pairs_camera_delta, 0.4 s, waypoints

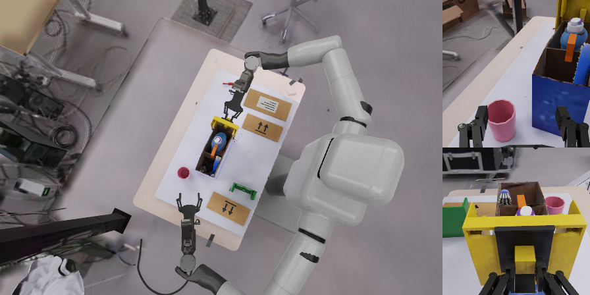R 34 -132 1075, -40 91 9, -91 -41 7, 20. L -137 207 1015, -3 -92 39, 100 0 9, 72. Camera 1240, 0 -19 -98

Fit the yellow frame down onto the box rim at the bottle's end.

R: position x=+0 y=+0 z=+8 rotation rx=+0.4 ry=+0.3 rz=+0.2 grip=-20 | L: position x=+0 y=+0 z=+1 rotation rx=+0.0 ry=+0.0 rz=+0.0 grip=+1
